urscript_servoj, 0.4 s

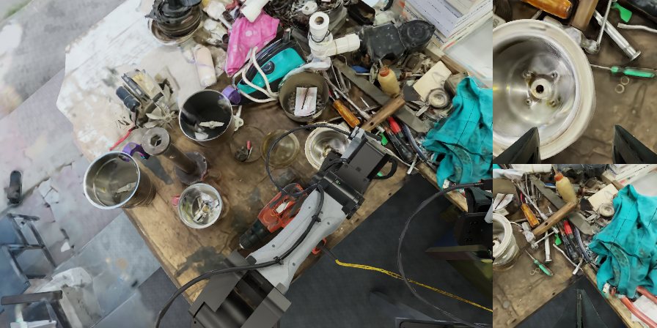R joints 2 49 46 -36 -3 -2, 281 -210 297, 77 9 -63, 11 -99 0, 0. L joints -39 107 71 -27 -12 -9, 365 -20 146, 48 -11 -87, -42 -90 -12, 49. Camera 165 67 937, 25 17 -95, 5 -99 -17
servoj([0.0357, 0.8508, 0.7960, -0.6254, -0.0575, -0.0429]) # right
rq_move(255) # right
servoj([-0.6830, 1.8746, 1.2436, -0.4702, -0.2147, -0.1619]) # left
rq_move(128) # left

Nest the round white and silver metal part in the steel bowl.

servoj([0.0341, 0.8508, 0.7960, -0.6254, -0.0575, -0.0432]) # right
servoj([-0.6944, 1.8845, 1.2611, -0.4391, -0.2091, -0.1601]) # left
rq_move(126) # left
